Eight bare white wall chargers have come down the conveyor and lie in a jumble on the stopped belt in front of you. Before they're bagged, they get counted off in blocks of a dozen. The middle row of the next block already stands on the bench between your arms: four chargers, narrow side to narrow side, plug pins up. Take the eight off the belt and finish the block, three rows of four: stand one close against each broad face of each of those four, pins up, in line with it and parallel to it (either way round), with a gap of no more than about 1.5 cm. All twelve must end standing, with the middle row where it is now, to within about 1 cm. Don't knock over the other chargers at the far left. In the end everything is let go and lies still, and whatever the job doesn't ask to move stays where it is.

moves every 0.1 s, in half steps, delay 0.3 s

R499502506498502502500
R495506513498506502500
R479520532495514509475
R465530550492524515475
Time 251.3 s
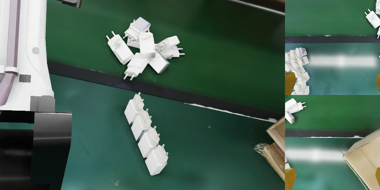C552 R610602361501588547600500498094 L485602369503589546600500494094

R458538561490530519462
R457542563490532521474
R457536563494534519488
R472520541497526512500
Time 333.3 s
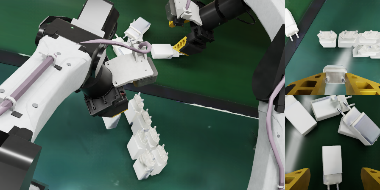C552 R563656414448585507480479596059 L529646354553581524540500408021

R490512503
R492504503
R494496503
R496494502
R496496500
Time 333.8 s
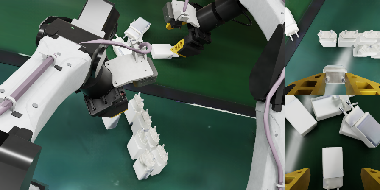C552 R562659415448585506478480596059 L529646354553581524540500409021

hold
hold
hold
hold
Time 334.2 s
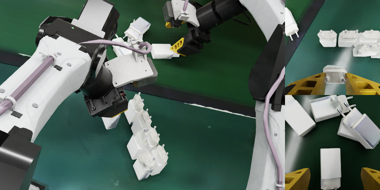C552 R562658415447584506478479595059 L529646354553581524540501409021

hold
R496516500 L512506499
R492530499 L524510497
R487546495 L534518494496496502490
R488558485494500497500 L534522494494494503490
R492550485492502497500 L524520497494492503490
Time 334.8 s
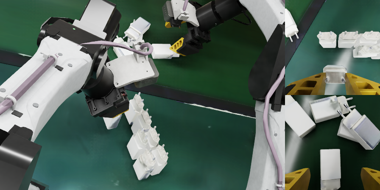C552 R561658416446584507477478595059 L530646354553581524539501408021

R494546487492504497500 L516518498496492502490
R499546488494504497500 L514516498498492502490
R499546488492504497500 L514514498498494502490
R500540486492504497500 L510512499498494502490
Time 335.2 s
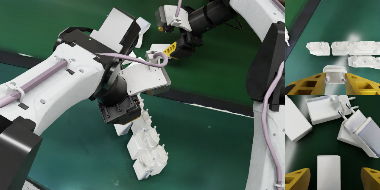C552 R558663416446584507476476594059 L536649353553582523539500408021

R501538490494504497500 L508512501
R503538488492504497500 L508510501
R503536488491504495500 L506510501
R505532487491504495500 L504510502
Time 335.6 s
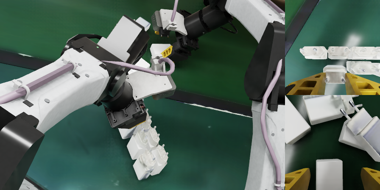C552 R557667416446584508476476594059 L539651352552582524541500409021

R505530489494504497500 L500512502
R507528489494504497500 L498508500
R507526487491506495500 L498506500
R507522489491506495500
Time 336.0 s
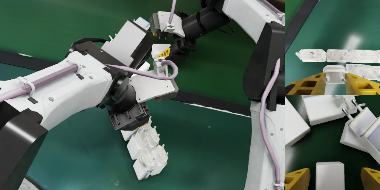C552 R556668416446584507475476594059 L541653352552582524541500409021

R507522489494504497500
R507520491496504496500
R505512493
R506502497
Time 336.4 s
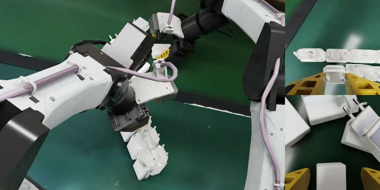C552 R556670415446584507476477594059 L541654352552582524542500409021

R502496502
R502494504
R502494502
R502494502
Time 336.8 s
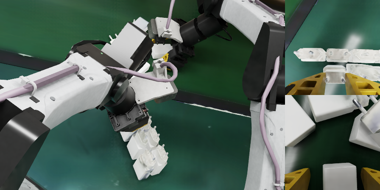C552 R557672414447585505477480595059 L541654352552582524542500409021

R502494502
R502494502
R502496502
R502496502
R502496502
R502494502500498500460 L500502500
R500492502502498500460 L500506500
R498492502502498500461 L500506500498502500514
R498492502500498500464 L500506498498502500506
R500492502500498500465
